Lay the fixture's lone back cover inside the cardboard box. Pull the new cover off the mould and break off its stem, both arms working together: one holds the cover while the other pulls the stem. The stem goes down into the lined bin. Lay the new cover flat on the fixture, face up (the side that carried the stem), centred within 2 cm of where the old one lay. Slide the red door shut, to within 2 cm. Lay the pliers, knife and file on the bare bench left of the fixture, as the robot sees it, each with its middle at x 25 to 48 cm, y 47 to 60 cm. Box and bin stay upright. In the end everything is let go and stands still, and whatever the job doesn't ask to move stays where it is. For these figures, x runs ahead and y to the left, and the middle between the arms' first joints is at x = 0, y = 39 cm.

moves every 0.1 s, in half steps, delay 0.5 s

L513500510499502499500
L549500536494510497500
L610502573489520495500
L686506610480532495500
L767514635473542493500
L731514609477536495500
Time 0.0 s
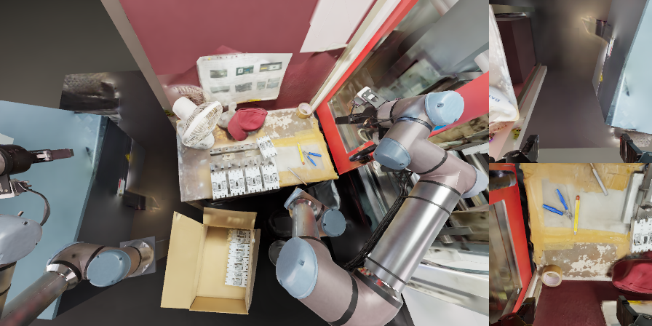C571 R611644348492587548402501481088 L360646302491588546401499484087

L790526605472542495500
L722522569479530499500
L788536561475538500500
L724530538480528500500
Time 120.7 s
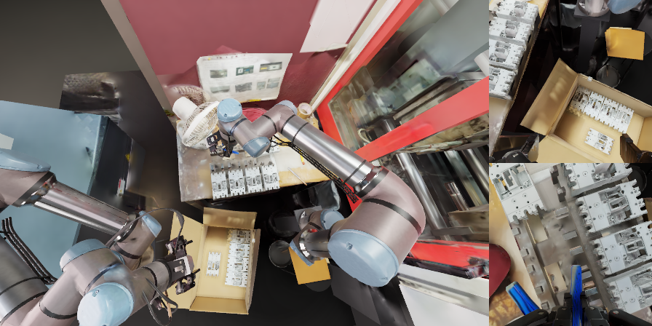C571 R494694327500600500483500401010 L471676222533593512535500406088

R405526406500484500490
R444518443500490500490
R471510469
R486506486
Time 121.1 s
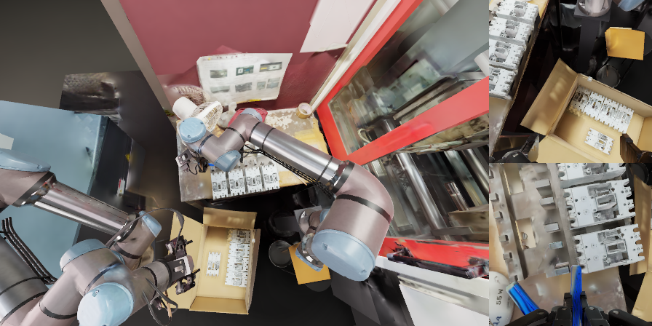C571 R468697311500600500497500400010 L471676222533593512535500406088

R494504494
R497504500
hold
hold
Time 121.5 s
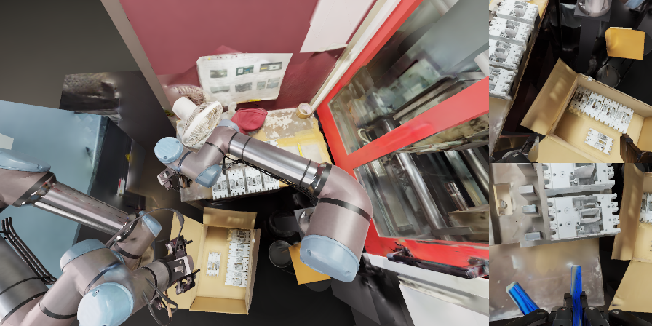C571 R454700297500600500505500400010 L471676222533593512535500406088

hold
hold
hold
hold
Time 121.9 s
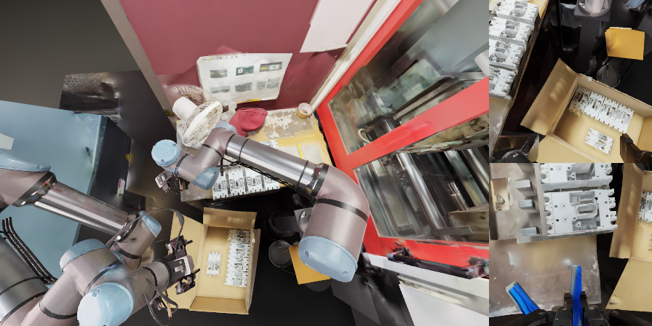C571 R453701296500600500506500400010 L471676222533593512535500406088

R496524510
R486588534
R479670563
R477742584
R484708571
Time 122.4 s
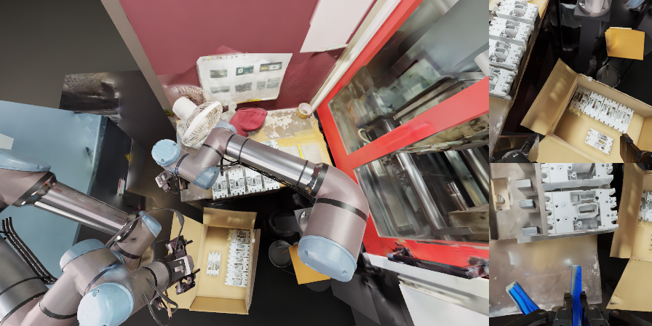C571 R453701296500600500506500400010 L471676222533593512535500406088

R494718569
R501680554
R504632537
R503586523
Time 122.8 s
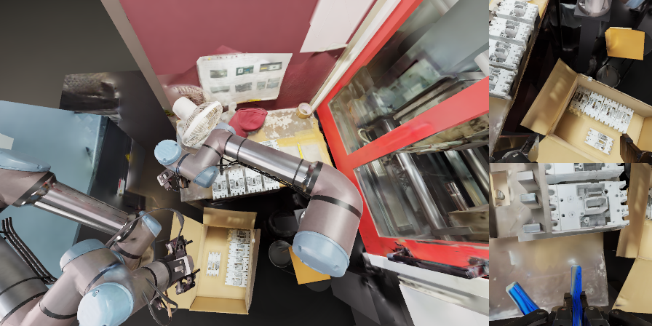C571 R451710300500600500506500400010 L471676222533593512535500406088

R503548511
R501524504
R501512501
R500506500
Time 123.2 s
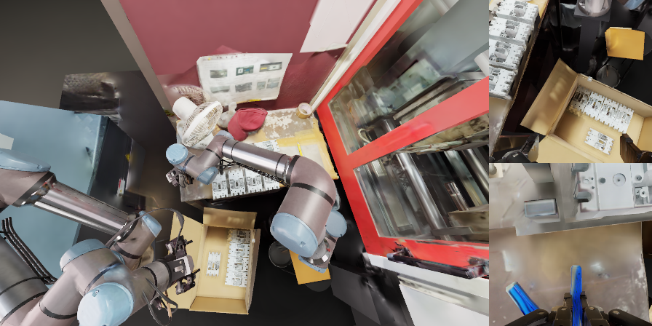C571 R450736309500600500506500400010 L471676222533593512535500406088

hold
hold
R501496499
R500496500
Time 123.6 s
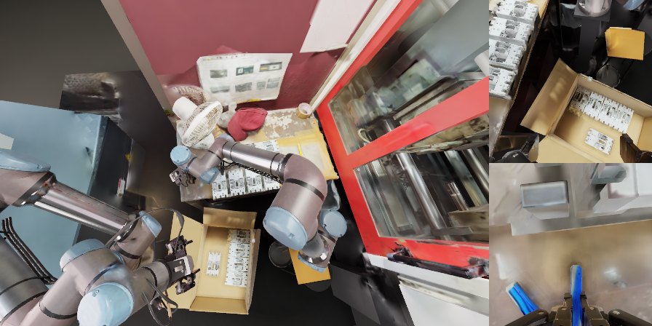C571 R450744311500600500506500400010 L471676222533593512535500406088

R499496499
R499496499
R499496499
R499496499
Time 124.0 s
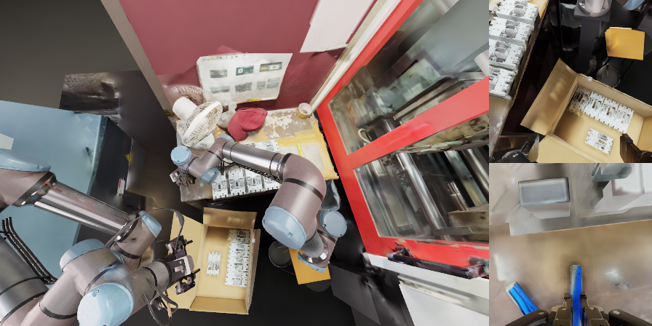C571 R450745311500600500506500400010 L471676222533593512535500406088

R499496501
R499496501
R499502501
R500508500
R500512500
R500516500
R501520499
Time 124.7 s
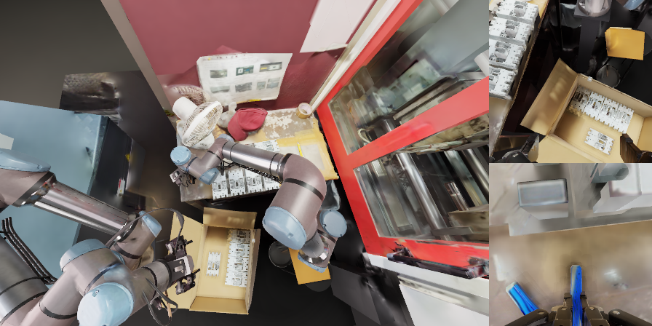C571 R451744311500600500506500400010 L471676222533593512535500406088

R504524499
R504522499
R504518499499500499514
R503514500499500499513
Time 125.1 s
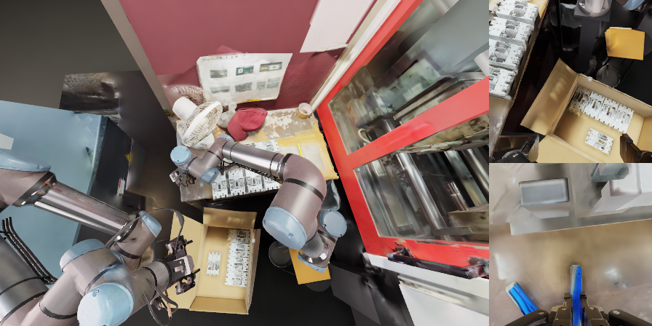C571 R450744311500600500506500400010 L471676222533593512535500406088

R503512500499500499513
R503510500499500499513
R503508500499500499508
R503508500
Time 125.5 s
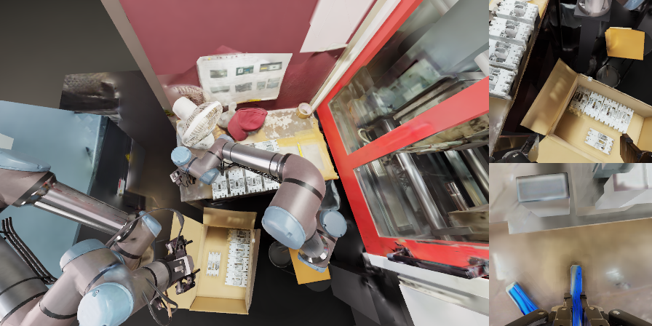C571 R450745311500600501506501400010 L471676222533593512535500406088

R501506499
hold
hold
hold
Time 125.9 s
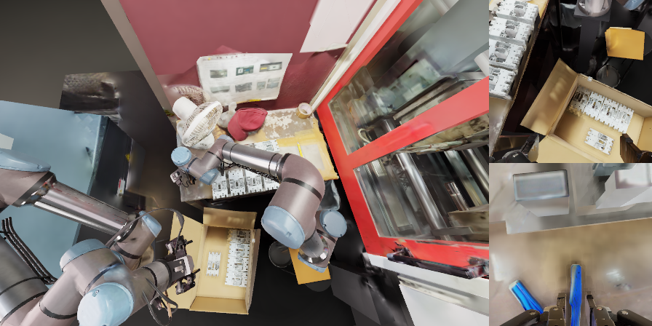C571 R450746311500600500506500400024 L471676222533593512535500406088

hold
hold
R500486500
R500474500
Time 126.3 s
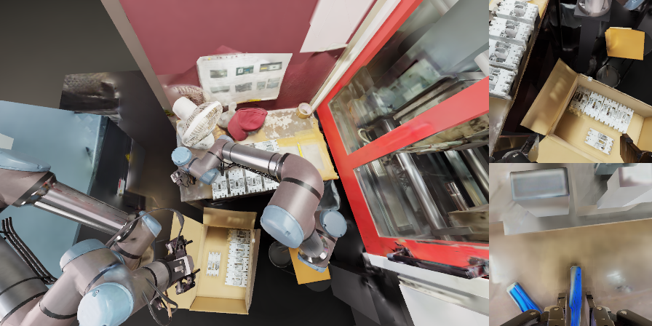C571 R451747311500600500506500400023 L471676222533593512535500406088

R500470500
R499472501
R499478501
R499486501
R499490501
R499494501
R500494500
